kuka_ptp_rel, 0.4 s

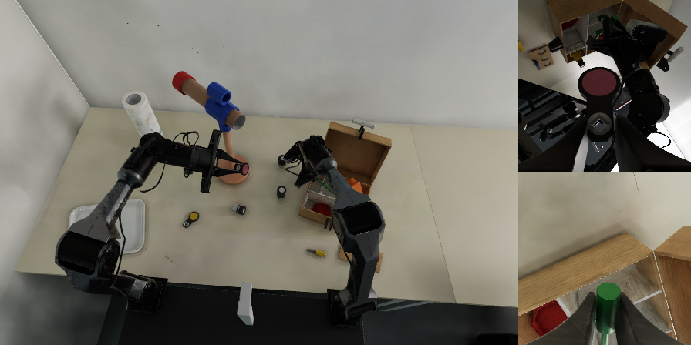R joints 22 114 -88 -13 65 -24, 401 -205 115, 14 -18 -97, 73 -64 22, 14. L joints -14 88 -75 -62 68 -60, 299 45 324, 12 -86 -50, 87 -15 47, 19. Camera -97 -41 1021, 48 2 -88, 6 -100 1

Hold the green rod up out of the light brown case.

R: PTP_REL {A1 -0.03, A2 -0.01, A3 -0.02, A4 0.11, A5 0.01, A6 -0.12}
R: GRIP(0.0)
L: GRIP(0.0)
